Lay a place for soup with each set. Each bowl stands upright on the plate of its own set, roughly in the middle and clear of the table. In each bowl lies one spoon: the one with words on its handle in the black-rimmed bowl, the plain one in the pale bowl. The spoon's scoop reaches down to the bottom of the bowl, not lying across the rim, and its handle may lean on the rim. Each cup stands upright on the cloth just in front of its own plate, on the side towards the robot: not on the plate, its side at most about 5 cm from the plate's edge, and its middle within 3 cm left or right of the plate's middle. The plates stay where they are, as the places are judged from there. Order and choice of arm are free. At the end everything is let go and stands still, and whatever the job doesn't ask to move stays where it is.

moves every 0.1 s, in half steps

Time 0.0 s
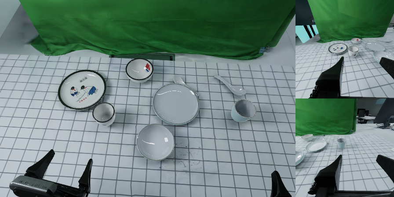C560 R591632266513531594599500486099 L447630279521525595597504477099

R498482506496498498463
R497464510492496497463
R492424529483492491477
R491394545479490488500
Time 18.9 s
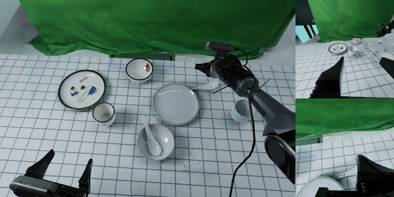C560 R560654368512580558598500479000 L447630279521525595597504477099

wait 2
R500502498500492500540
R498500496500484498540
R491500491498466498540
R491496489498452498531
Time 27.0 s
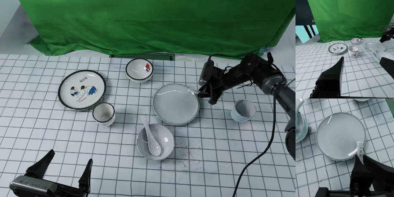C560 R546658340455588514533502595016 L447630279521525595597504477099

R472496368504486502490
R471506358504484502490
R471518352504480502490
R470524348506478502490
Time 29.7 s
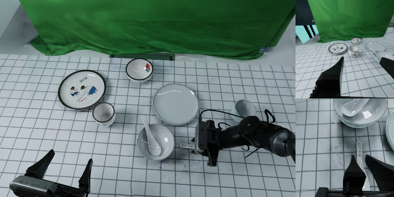C560 R537668295451587507511498599034 L447630279521525595597504477099

R507500489 L496496506492498499460
R509490489 L495490510482494497460
R523468484502500496500 L488480525463486493460
R533446483506500494500 L481470538451478490473
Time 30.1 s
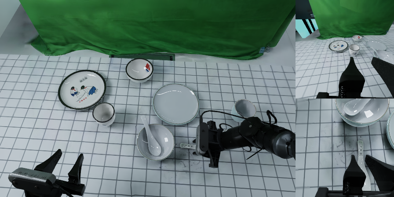C560 R538666293453588507510497599034 L446628281517537591598501481048

R557420480515504489500 L488472555439474493486
R572408476521508484500 L501476566435476493500
R592404469528512478500 L544490571438486503500
R602404464532514473500 L578502570442496508500
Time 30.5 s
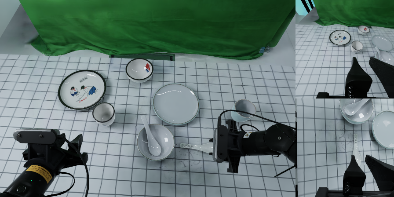C560 R550651289461590521512482598034 L449625292510567574599494491040

R609406462534518469500 L611516562453504518500
R613408461534520467500 L630526552460512523500
R608416464530524468500 L643536535470512526500
R604424464526524468500 L646542525478512530500
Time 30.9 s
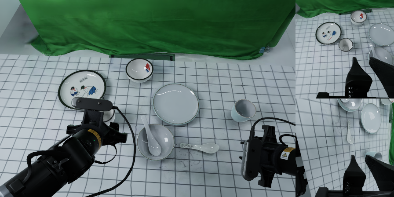C560 R566636283480589541515462591034 L472630300505583555599505484040

R582442472520522474500 L647550509488510529500
R563456479515518481500 L644552499494508531500
R537474489507512489500 L641556483502508528500
R522486494504508494500 L640558473506508528500
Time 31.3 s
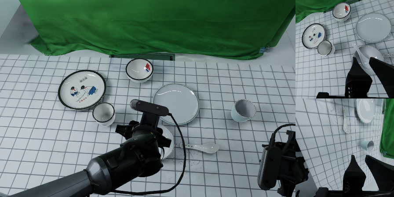C560 R575631280492587548517454587034 L497640300496585552595519476040

R512492499502506498500 L627558462512508525500
R508492501502506500500 L619554455516508523500
R506492502 L587540461515506517500
R506492502 L562526471513502511500
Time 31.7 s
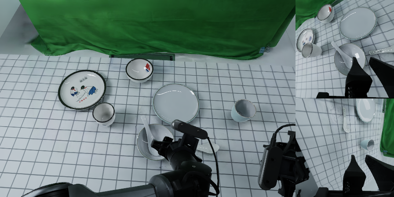C560 R575631279493587548519454587034 L516650293490581558590531471040

R506492502 L529510486508500505500
R504492502 L510500495506498504500
R502494502 L500496500
R502494504 L498494502
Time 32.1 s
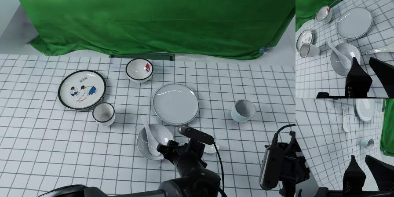C560 R576630279493587548519454587034 L519651292489580559590533471040

R500496504 L498494502
R500496502 L498494500
L500496500
hold
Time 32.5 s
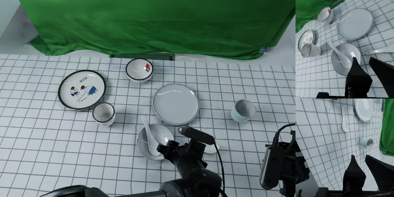C560 R576630280493587549520453586034 L519650292488579560590534473040

hold
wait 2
L498508502
L498518504
L497540510
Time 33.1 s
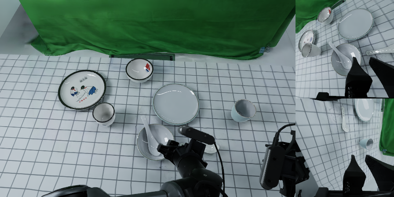C560 R576630280493587549520453586034 L519651292488578561590535473040

L495558514
L493566519
L494564521
L495548516
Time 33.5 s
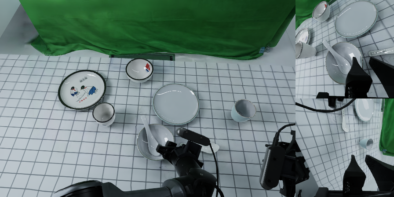C560 R576630280493587549520453586034 L518660294488578561590535473040

L495534510
L496518506498500498461
L496512504498500500461
L496508502498500500476
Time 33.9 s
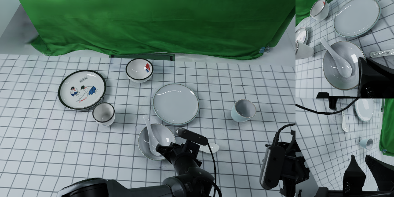C560 R576630280493587549520453586034 L518662295488578561590535473007

L496508502498500500494
L496508502498500500494
L496508502498500500494
L496496500
L496486502
L496458500
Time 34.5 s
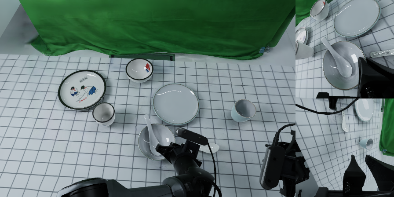C560 R576630280493587549520453586034 L518662295488579561590535473007

L496432500
L498436500
L498448504
L496468504
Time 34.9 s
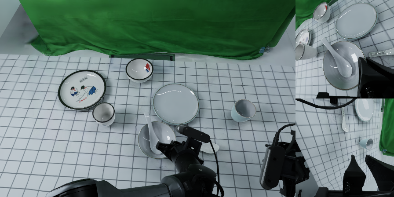C560 R576630280493587549520453586034 L518657295488579560590535472007

L496476502
L496476502
L496476502
L498480502
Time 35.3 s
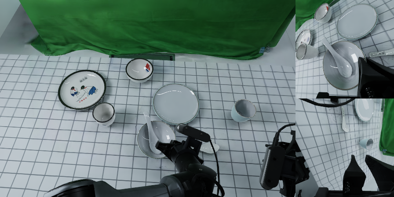C560 R576630280493587549520453586034 L518656295488579560590535472007

L500486502
L500494502
hold
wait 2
L509496515500504500494
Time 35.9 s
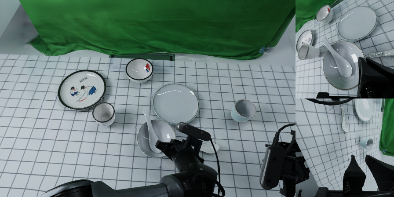C560 R576630280493587549520453586034 L518654295488579560590535473007

L519492533500508500494
L537486569500518500494
L553486596500528500494
L571494619500538500494
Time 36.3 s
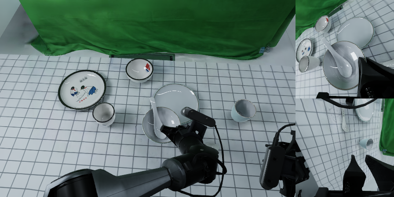C560 R576630280493587549520453586034 L523650307493579561587535466007

L580500630500542500494
L579522620500542500494
L574540609500540500494
L558556574500530498494
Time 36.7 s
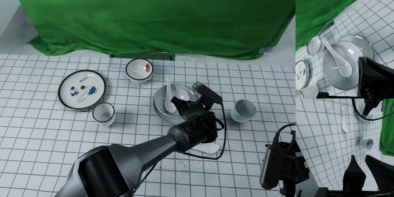C560 R576630280493587549520453586034 L532654327502579561579536450007

L544562547500522498494
L532546520502514496494
L525530508502508494494
L520512504502506494494
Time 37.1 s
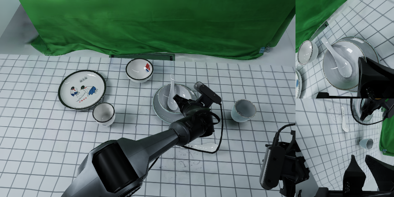C560 R576630280493587549520453586034 L535661331505580560576536445007

L518510503502506494494
L516510503502506494532
L516510501502506494532
L516510501502504496523
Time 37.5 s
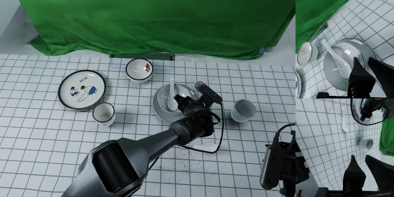C560 R576630280493587549520453586034 L536660332507579561575536445036

L514512499500504496505
L508512499
L506510500
L504510498
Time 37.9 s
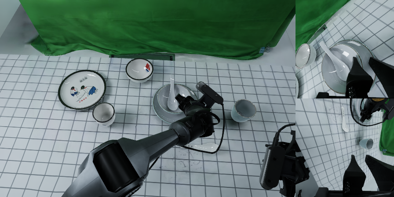C560 R576630280493587549520453586034 L537661332509579561575535444038

L500508498
L498504498
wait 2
L498492496
L497482492
L495458488
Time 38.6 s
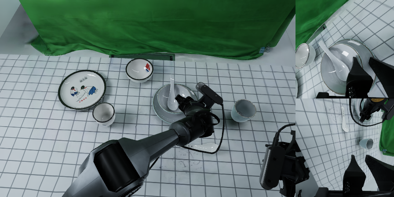C560 R576630280493587549520453586034 L537661332509579561575534444038

L493434485
L479418492
L468410502496502502500
L446422530490504501500
